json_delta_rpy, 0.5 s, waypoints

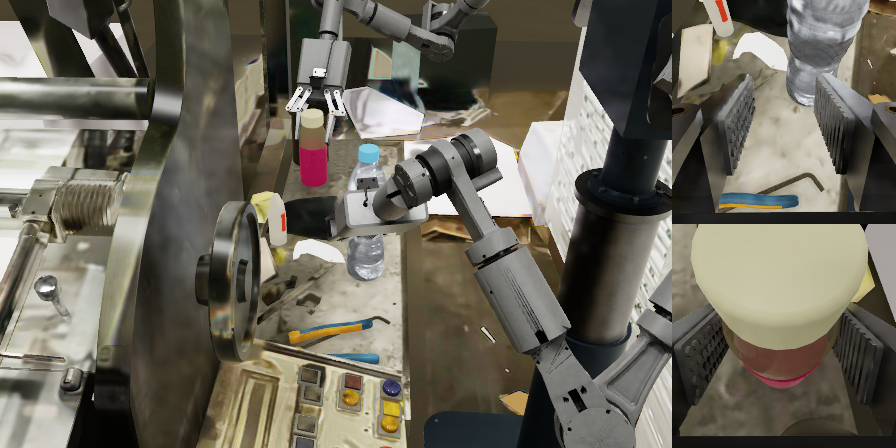R 497 -210 100, 10 66 -74, 99 -15 0, 51. L 394 204 154, 17 -72 -67, -97 -23 0, 34. Camera 381 1021 699, 5 -84 -55, -100 -6 0

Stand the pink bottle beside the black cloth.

{"right": {"position": {"x": -33.1, "y": 66.2, "z": 78.7}, "rotation": {"roll": 0.4, "pitch": -0.4, "yaw": 0.3}, "grip": 0.51}, "left": {"grip": 0.44}}
